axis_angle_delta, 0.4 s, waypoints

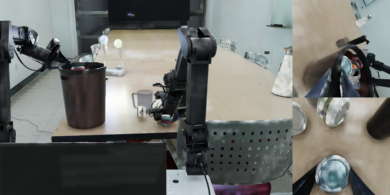R 354 -231 16, 55 15 -82, 25 -97 -1, 59. L 438 190 244, 37 -80 -46, -41 -59 70, 19. Camera -854 -151 488, 96 0 -29, 0 -100 -1

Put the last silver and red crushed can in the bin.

right position: 0.1 0.0 0.1; rotation: 0.32 -0.92 -0.23 0.4; gripper: 4.0
left position: 0.0 0.0 0.0; rotation: 0.53 -0.46 0.72 0.1; gripper: 1.5
